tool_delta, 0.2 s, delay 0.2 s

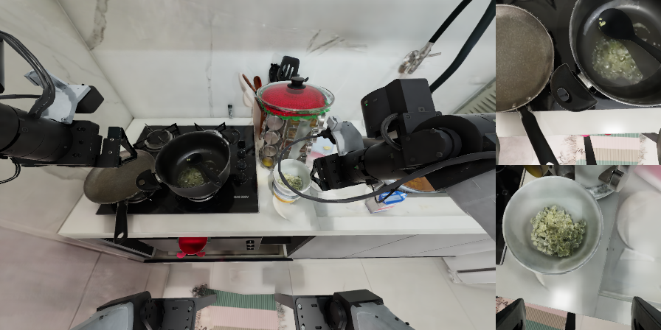R 194 324 223, -11 88 46, 97 -1 25, 67. L -277 242 209, -1 87 49, 100 2 0, 98. Camera 554, 1 80 60, 100 -1 0

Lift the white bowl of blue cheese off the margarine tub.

R509454544500517487480
